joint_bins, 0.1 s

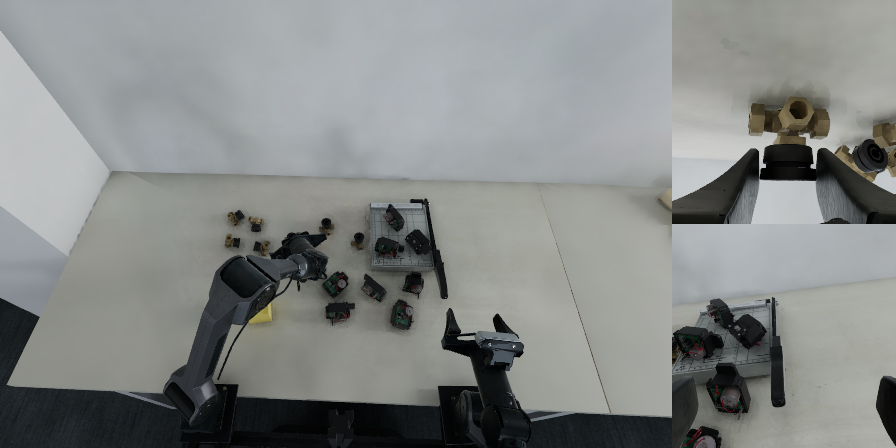R joints -4 1 1 14 19 -6, 179 -293 150, 96 0 -28, -4 -99 -13, 99. L joints -38 128 -71 81 45 50, 449 149 4, 69 37 -62, -46 89 1, 30. Camera -94 -2 937, 54 2 -84, 4 -100 0

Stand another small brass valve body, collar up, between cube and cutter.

128 128 128 128 128 128 255 128 128 128 127 128 129 42
